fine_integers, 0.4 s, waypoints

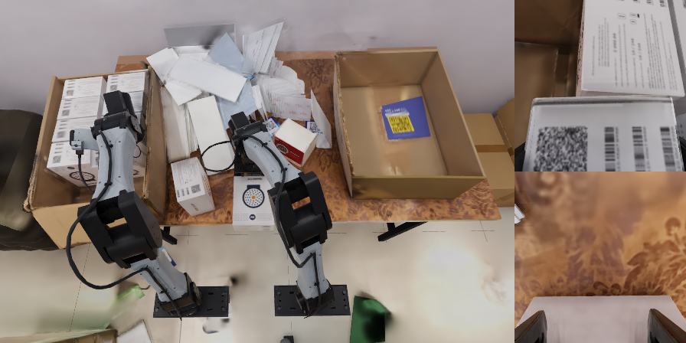R 375 -7 63, 4 1 -100, -1 -100 -1, 62. L 384 413 188, 4 73 -68, 97 12 19, 77. Camera 15 -30 881, 41 1 -91, -1 -100 -1
37515,-655,6259,-31271,220,-656,6175,38374,41294,18776,-15907,-19496,-8883,7723

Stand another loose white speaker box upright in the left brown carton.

35481,-912,6441,-31340,515,-259,6148,38549,41143,16809,-15949,-19266,-8630,3620
